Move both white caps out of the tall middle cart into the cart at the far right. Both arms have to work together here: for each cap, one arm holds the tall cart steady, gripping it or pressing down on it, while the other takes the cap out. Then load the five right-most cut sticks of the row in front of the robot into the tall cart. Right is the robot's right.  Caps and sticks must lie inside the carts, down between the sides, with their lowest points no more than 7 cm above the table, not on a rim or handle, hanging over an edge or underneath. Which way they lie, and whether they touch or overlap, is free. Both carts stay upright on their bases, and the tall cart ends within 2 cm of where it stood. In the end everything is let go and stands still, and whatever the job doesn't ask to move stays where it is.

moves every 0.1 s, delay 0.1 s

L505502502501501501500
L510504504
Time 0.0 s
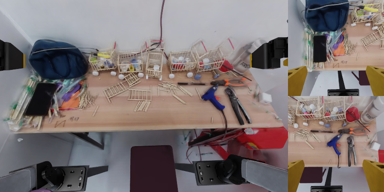C562 R591563312499588548600499503093 L413563307500588547600498502093

L522508507504504503500
L531509510507504503500
L524504508508502503500
L523500508511501502500
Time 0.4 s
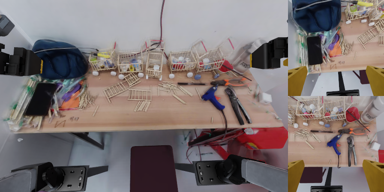C562 R591563312499588548600499503093 L423569308503589546600500492093

L526501509512500502500
L533505508512501502500
L537505507513502501500
L535504507515501500500
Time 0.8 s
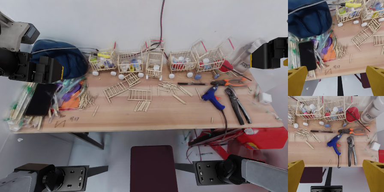C562 R591563312499588548600499503093 L434573309505586552599504485093

L533503506516500499500
L534501504516500497500
L535500503517499495500
L534499502516499494500
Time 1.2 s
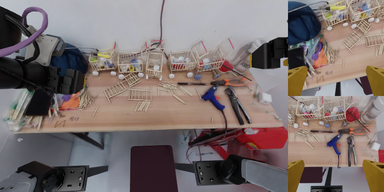C562 R591563312499588548600499503093 L447579307509580559597505478093

L535499506517499493500
L536498512518498493500
L530496514516497493500
L529493522516496494500
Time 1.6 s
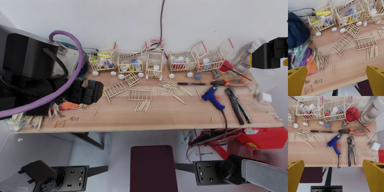C562 R591563312499588548600499503093 L460584306515574566596505473093

L529492530517495494500
L528495531515495495500
L531499531514495496500
L532497533516495496500
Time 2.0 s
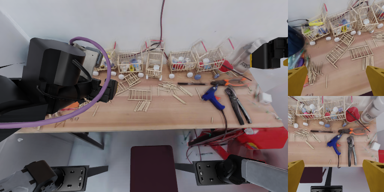C562 R591563312499588548600499503093 L469585313516566573596506474093

L531497532515495496500
L532499530516494496500
L533500528516494495500
L530499524515494495500
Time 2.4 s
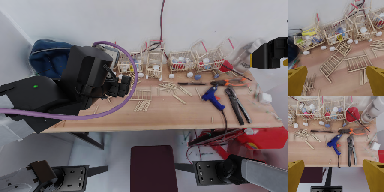C562 R591563312499588548600499503093 L480589320515558580596509475093

L530501522515494494500
L532502521516493493500
L527501517514494493500
L529505513514494493500
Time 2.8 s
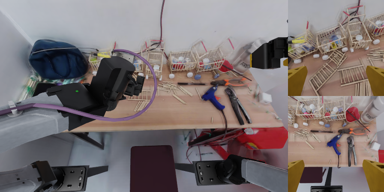C562 R591563312499588548600499503093 L491594325515550586597511477093

L529506511515493492500
L525503509514494492500
L525509505513494492500
L525509503514493491500
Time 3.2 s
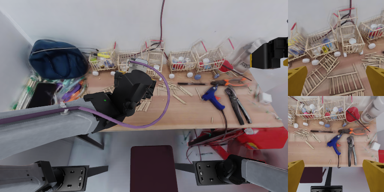C562 R591563312499588548600499503093 L499599326515541590597510479093

L520505503512493491500
L520511499512493491500
L519512498513493490500
L520515501514493490500
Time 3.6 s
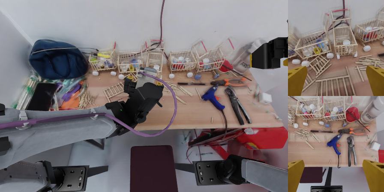C562 R591563312499588548600499503093 L507605326514531594598508483093

L519518502514494491500
L514511511515495491500
L510505518516496492500
L509499523516496492500
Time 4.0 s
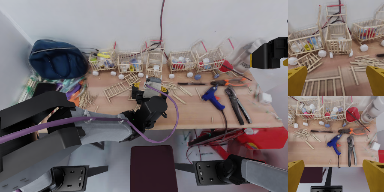C562 R591563312499588548600499503093 L513615326513523596599506485093

L509495525516497493500
L507489529516497493500
L504487529514497493500
L503488525512498494500
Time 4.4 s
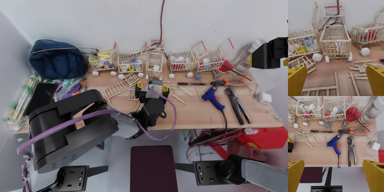C562 R591563312499588548600499503093 L515619333512510599599504488093

L504488520509499495500
L505490516508500497500
L505493514506501498500
L505496514505501498500
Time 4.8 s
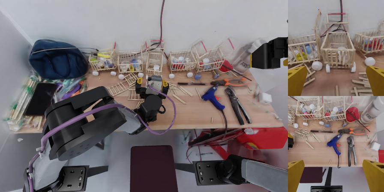C562 R591563312499588548600499503093 L515617337510503599599502490093

L504498513504502499500
L505498513505502499500
L506498512505502499500
L506498510504502499500
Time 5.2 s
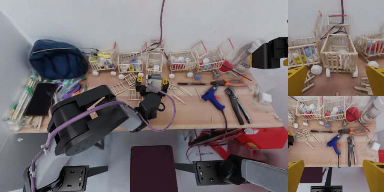C562 R591563312499588548600499503093 L515617340509501600600502491093

L505497507503503499500
L505496505502503499500
L505497505502502499500
L504497505502502499500
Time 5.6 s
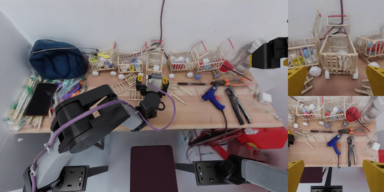C562 R591563312499588548600499503093 L516617341509500600600503491093

L504497505502502499500
L504497505502502499500
L504497505502502499500
L504497505502502499500
L503498504
L502500502
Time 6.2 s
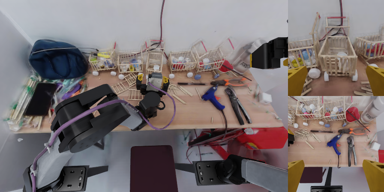C562 R591563312499588548600499503093 L516616342510499599599502490093

L502501500
hold
hold
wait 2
R499500502500502501500 L501501502
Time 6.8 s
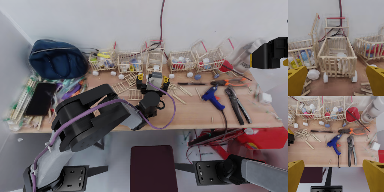C562 R591563312499588548600499503093 L516617342511498599599502489093

R499501504499504502500 L502500503
R497503510498509505495 L502500506501501499500
R495504516497513507495 L501500509
R492504522497519509495 L500501513502501500500
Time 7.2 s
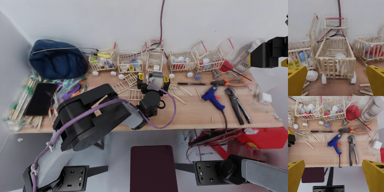C562 R591566314498589545600503497089 L517616343512498599599501488093

R491501525498523510495 L501501515
R490499527499526510495 L502501515
R490499528500528510495 L502500513502501500500
R488501528500529509495 L502500509
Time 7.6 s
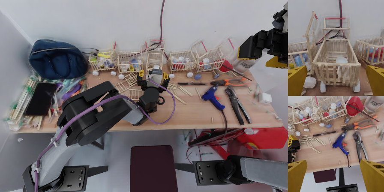C562 R587570321499592539596512476082 L517616348512495599599501488093

R487502529500530509495 L501502506
R487503530500530509495 L500502503
R486503530501530508495 L501500502
R485505529501531508495 L500500501500501500495
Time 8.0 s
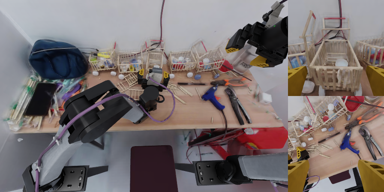C562 R583574329500594534586517451075 L518617350512495599599501488093

R483506529501531507495 L500500501500501500495
R482507529502531506495 L499500501500500500495
R482508528502532506495 L499500501500500500495
R480510527502532506495 L499500500500500500495
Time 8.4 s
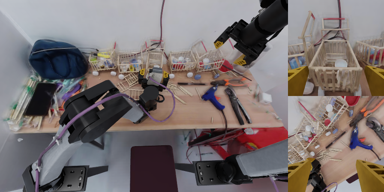C562 R576579337503595531568520430068 L518617350513495599599501487086

R480510527502532505495 L499501500500500500495
R478512526503532505495 L500500500500499500495
R477513525503532504495 L500500500500499500495
R476515522503532504495 L501500498500498500495
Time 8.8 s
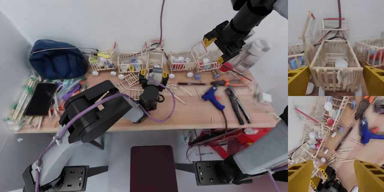C562 R568585344506596528545522413061 L518617350513495599599501487081

R476515523504532503495 L502501497500497501495
R475517520504533503495 L504500495500495500495
R474518520504533503495 L504500494500493500508
R473518518505531503495 L504501492499492500500
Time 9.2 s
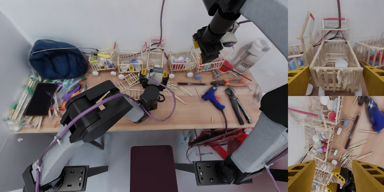C562 R560592350511596526518524405055 L519617350511494599599501489081

R472519517505530502495 L504501491499492501500
R471517514506524501495 L502502492499492501500
R470514514506519501495 L500503493498492501500
R469511512506511500495 L498504494498493502500
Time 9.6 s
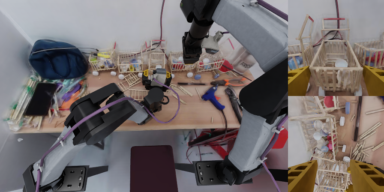C562 R551599353513596526497526404048 L521616348508493599600500492081

R469508513506505500495 L498504494498494502500
R479504509504502499495 L499504496498495502500
R480504508504500499495 L499504496498496502500
R482504507503499498495 L499504497498497502500
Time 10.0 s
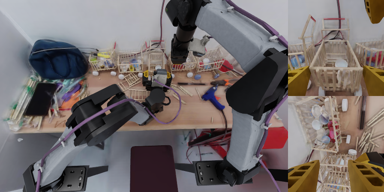C562 R541602356512595529493530405041 L521616348505493600600500495081

R480505507503498498495 L499504496498497502500
R484504505502498498495 L499504496498497502500
R486504504502499498495 L499504496498497502500
R489502504502499498495 L500504496498497502500
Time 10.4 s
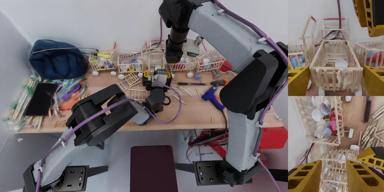C562 R536604357511595530496531405034 L521616348504493600600500496081

R488502504503499498495 L500504497498497502500
R488503503502499498495 L500504497498498501500
R488504503502499498495 L500504498
R489505503501499498495 L499504498
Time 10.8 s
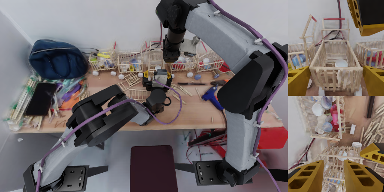C562 R533604358510594532497533405027 L521616347504493600600501497081

R489504503502499498495 L499504498
R491502503502499498495 L500504498
R493501502502500498495 L500503498
R496501502501500498495 L500504498
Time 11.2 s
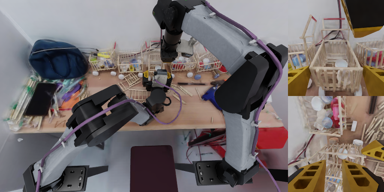C562 R531605358509594533498533406020 L521616347503493600600501497081

R497501502501501497495 L500503498
R498501501501501497495 L500503498
R498502501500501497495 L500504498
R498502500500500497495 L500503498
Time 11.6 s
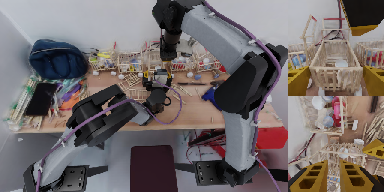C562 R531605359509594533498534406013 L521616347503493600600501497081

R498502500500500497495 L500503498
R499502499 L500503498
R499502499 L500503498
R499502499 L500503498
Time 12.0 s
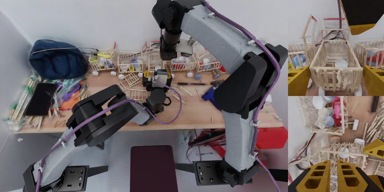C562 R531605359509594534498534406007 L521616347503493600600501497081

R499502499500500497500 L500503498
R499502499
R499502499
hold
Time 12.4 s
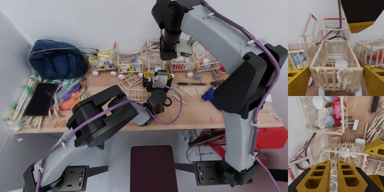C562 R531605359509594534498534406007 L521617347502494600600502498081

R500502499
hold
hold
hold
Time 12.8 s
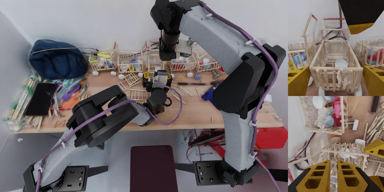C562 R530605359510593534499534406007 L521617347502494600600502498081

hold
R495504500 L501500500500500500506
R491509500499499499500 L501501499
R485517498498498498500
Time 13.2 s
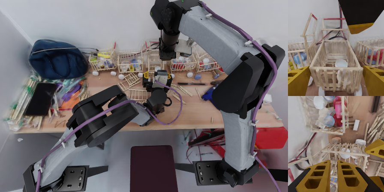C562 R529606359511593534499535406006 L521617347502494600600501498081

R481523497497496498500
R486524497496497498500
R492522499496499498500
R499518501497500498500
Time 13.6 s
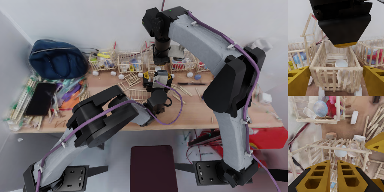C562 R524614358513594530504530405006 L521617347502494600600501498081

R501516501497501499500
R502515500497501499500
R502516500497501499500
R502517500497500498500
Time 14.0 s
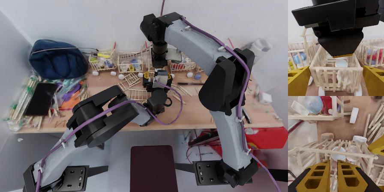C562 R524619358514595528504527404006 L521617347502494600600501498081

R502516500497500498500
R502512500
R502510500498500499500
R502508500
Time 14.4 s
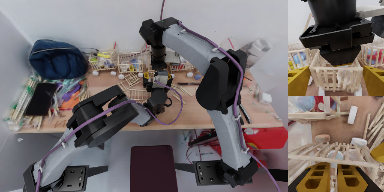C562 R524623358516595525505525403006 L521617347502494600600501498081

R502509500498500499500
R502510500
R503511499497500499500
R503511498497500499500
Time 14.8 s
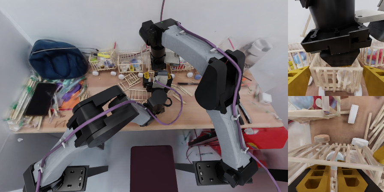C562 R524624358516596525505524403006 L521617347502494600600501498081

R503511498497500499500
R503510498497500499500
R503510498497500499500
R503510498497500499500
R503511498497500499500
R503511498497500499500
R503510498497500499500
R503510498497500499500
R503510498
R503510498
R503510498
R503510498
R503510498
R503509498
R502510498
R502510498
R503509498
R500508500499500501500
R496505501500500502500 L500500499
R494505502500499503500
R492504502500499505500
R490503503500499506500
R488502504501499507500
R485501505501499509500
R483500506502499510500
R481498507503498511500
R480497508503498512500
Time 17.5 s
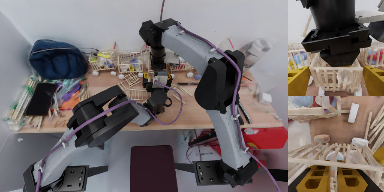C562 R524624358515596525505524403006 L520617347501494600600501499081

R478496509504498513500
R476495510504498514500
R475494511505498515500 L502501499
R474492511505497516500 L503501499
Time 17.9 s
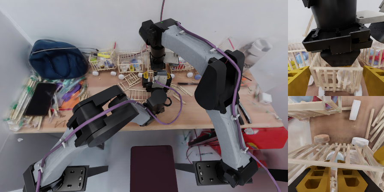C562 R523624358513596525504525403006 L520617347500494600600501500081

R475492511505497515500 L504501498
R477491510505498514500 L505501498
R479490510505498513500 L507501497500503500500
R479490509505498513500 L507501497500504500500
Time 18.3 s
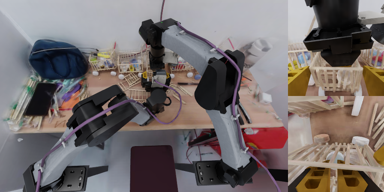C562 R522624359511596526504525403006 L519617347498494600600501502081

R480489510505498513500 L508501497500504500500
R480488509505498512500 L508501497500504500500
R480487509505498512500 L508501497500504500500
R480487509505498512500 L508501497500504500500
R480486510505498513500 L508501497500504500500
R480485510506498513500 L508501497500504500500
R480484510506498513500 L507501497500504500500
R480484510506498513500 L507500497500504500500
R483475509507498512500 L507500497500504500500
R485465508508498512500 L507501497500504500500
R488456506510499511500 L507501497500504500500
R491446505511499511500 L507501497500504500500
R491442505512499511500 L506501498
R493439502512499511500 L498501502
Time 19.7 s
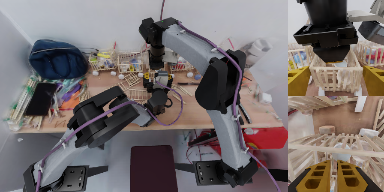C562 R520622360508596528503528404006 L522617345503494600600501497081

R495444501509499516500 L492501506
R497450500505498521500 L490501506500496500500
R498462499501498524500 L489501507500496500500
R500471501499498525500 L489501507500496500500
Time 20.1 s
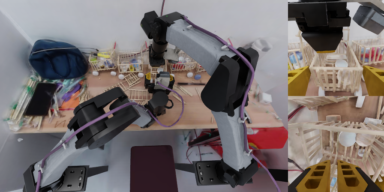C562 R519616359497596529501529404006 L523617345505494600600501495081

R499472502501498520500 L489501506500496500500
R495472501503497515516 L489501506499495500500
R490468501505496512516 L488501507499495500500
R491468500506496510509 L488501507499495499500
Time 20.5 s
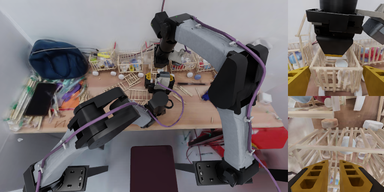C562 R522620360489597523496523403021 L523617345506494600600501494081

R492470501506497508500 L489501506500495500500
R493473501506497507500 L489501506500495500500
R494475502505498506500 L489501506500495500500
R494477502505498506500 L489501506499495500500
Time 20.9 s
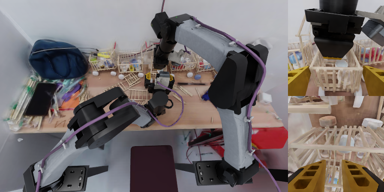C562 R521620360488597523496522403022 L523617345506494600600501494081

R494476502505498506500 L489501506500495500500
R494476502505498506500 L489501506499495500500
R494477502505498506500 L489501506500495500500
R494476502505498506500 L489501506500495500500
R494476502505498506500 L489501506500495500500
R494476502505498506500 L489501506500495500500
R494476502505498506500 L489501506499495500500
R494476502505498506500 L489501506499495500500
R495477502505498506500 L491501504499496500500
R496478502505498505500 L491501504499496500500
R498480501504499504500 L491500504499496500500
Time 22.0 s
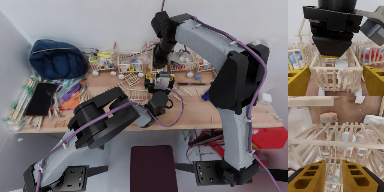C562 R520618360484596525497524403022 L523617345506494600600501494081

R500486499503499502500 L491501504499496500500
R500488499 L492501504499496500500
R500488499 L492501504499496500500
R501487500 L492501504499496500500
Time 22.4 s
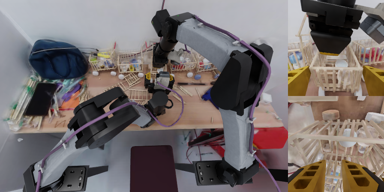C562 R520617360483595525497525403022 L523617345506494600600501494081

R501487500 L491501504499496500500
R501488499 L491501504499496500500
R501490499 L493501503499496500500
R501490500 L493501503500497500500
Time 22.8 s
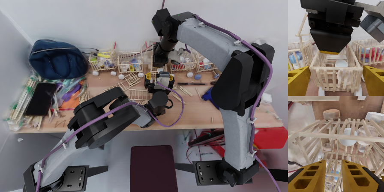C562 R520616360483595526497526403022 L523617345506494600600501495081

R501491500 L493501503499497500500
R501492500 L493500503499497500500
R501492500 L493501503499497500500
R501492500 L493501503500497500500
R501492500 L493501503499497500500
R501492500 L493501503499497500500
R501492499 L493501503499497500500
R500493499 L493501503499496500500
R500496500 L493501503499497500500
